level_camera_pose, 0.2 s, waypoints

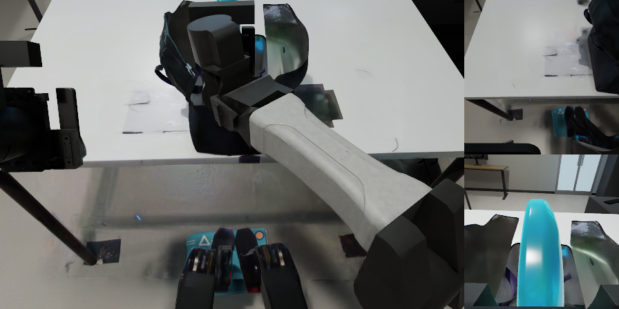R -2 414 503, 3 26 96, 100 -5 -2, 38. L -255 394 286, -3 67 74, 100 1 3, 74. Camera 611, 1 81 59, 100 -1 0
R499604376503526596600495498038 L436599321497567574600501503074

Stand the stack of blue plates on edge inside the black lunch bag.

R502603376503523597600498497000
